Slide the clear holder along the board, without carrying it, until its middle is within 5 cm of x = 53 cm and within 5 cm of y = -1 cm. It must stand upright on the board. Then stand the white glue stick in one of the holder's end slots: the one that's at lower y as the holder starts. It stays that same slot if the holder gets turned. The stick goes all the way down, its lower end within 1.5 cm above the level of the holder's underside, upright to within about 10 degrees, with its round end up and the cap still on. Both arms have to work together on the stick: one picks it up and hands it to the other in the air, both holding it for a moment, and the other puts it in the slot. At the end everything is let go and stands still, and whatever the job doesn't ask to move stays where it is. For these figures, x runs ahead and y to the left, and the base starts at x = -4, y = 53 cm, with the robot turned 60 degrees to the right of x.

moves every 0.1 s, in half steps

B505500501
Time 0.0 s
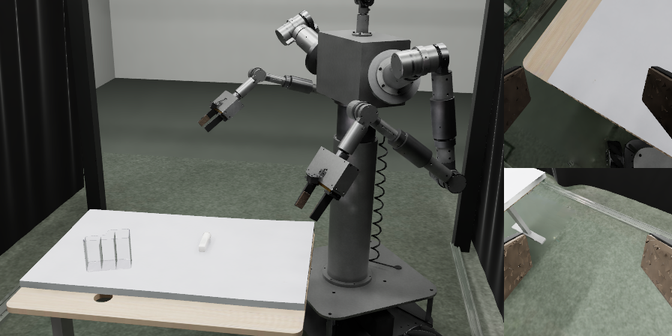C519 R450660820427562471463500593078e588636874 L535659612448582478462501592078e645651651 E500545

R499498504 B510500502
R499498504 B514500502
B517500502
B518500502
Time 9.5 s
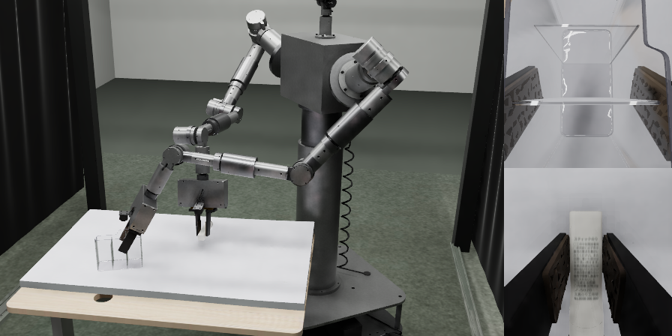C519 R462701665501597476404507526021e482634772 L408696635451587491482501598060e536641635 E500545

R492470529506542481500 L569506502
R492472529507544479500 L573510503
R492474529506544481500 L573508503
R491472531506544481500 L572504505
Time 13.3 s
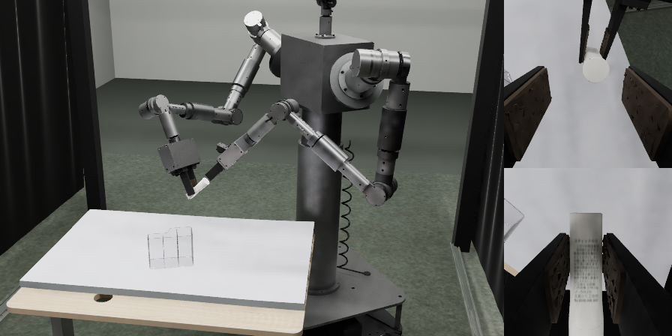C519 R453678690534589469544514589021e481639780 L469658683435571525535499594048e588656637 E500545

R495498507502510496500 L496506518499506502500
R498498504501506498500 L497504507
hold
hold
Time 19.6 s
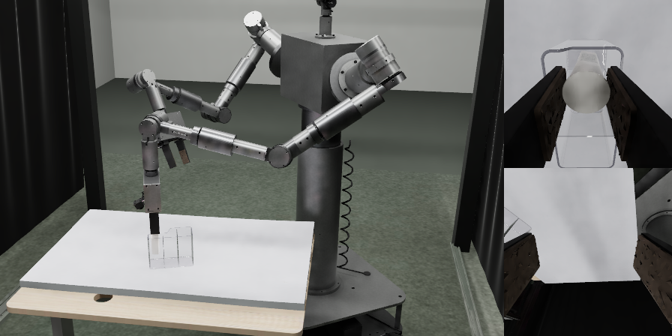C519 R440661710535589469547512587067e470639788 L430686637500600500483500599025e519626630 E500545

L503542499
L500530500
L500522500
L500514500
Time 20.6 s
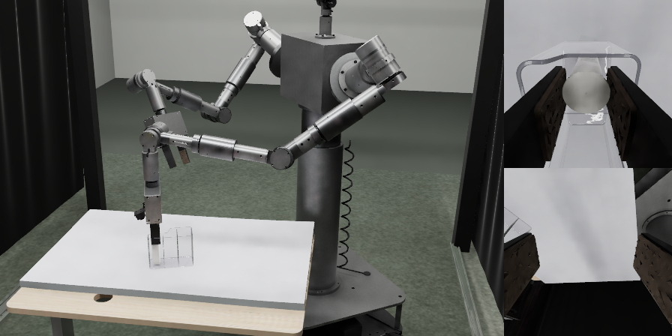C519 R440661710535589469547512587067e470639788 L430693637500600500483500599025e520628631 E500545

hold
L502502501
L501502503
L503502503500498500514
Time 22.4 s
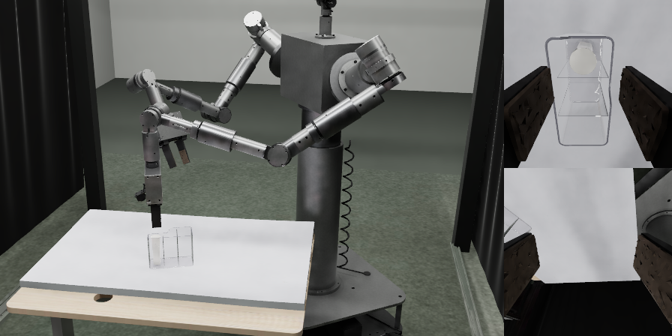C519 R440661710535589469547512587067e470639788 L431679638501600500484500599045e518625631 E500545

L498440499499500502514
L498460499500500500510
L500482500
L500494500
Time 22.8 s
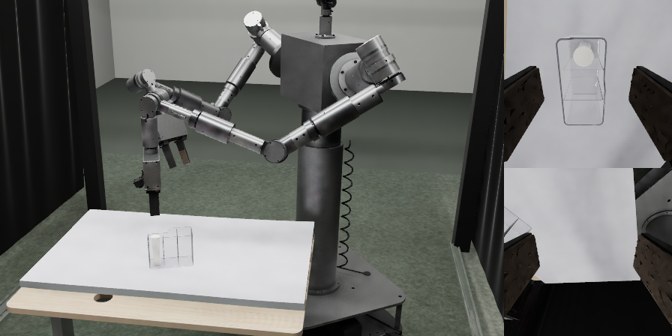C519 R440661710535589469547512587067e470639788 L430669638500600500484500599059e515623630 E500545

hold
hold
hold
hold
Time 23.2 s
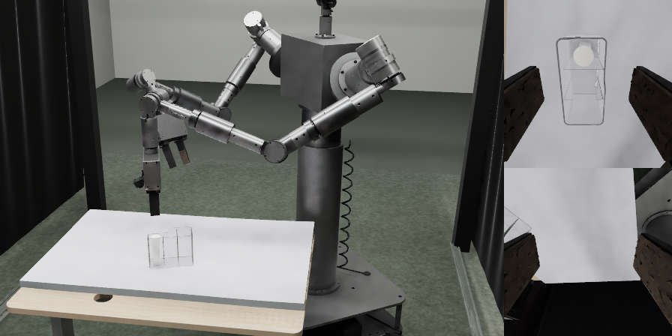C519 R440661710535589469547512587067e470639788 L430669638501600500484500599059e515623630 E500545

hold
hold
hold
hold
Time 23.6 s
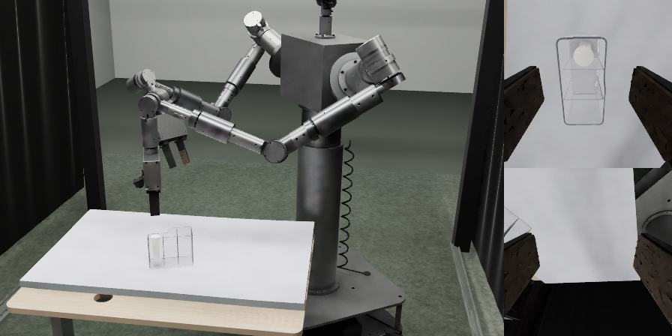C519 R440661710535589469547512587067e470639788 L431669638501600500484500599059e515623630 E500545

hold
hold
hold
hold
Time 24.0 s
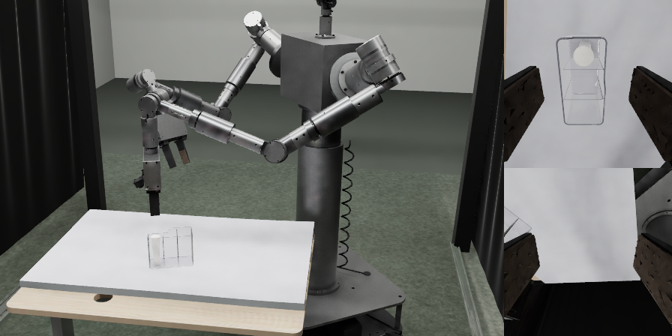C519 R440661710535589469547512587067e470639788 L431669638501600500484500599059e515623630 E500545

done
